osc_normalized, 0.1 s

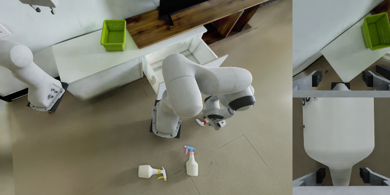R 129 -783 43, -6 19 -98, -74 -67 -9, 69. L 330 378 751, 1 0 -100, 1 -100 0, 78. Camera -269 -311 1217, 40 9 -91, 20 -98 0

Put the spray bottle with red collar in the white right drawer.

[0.000, 0.000, 0.000, 0.000, 0.000, 0.000, -0.79, 0.000, 0.000, 0.000, 0.000, 0.000, 0.000, -1.00]
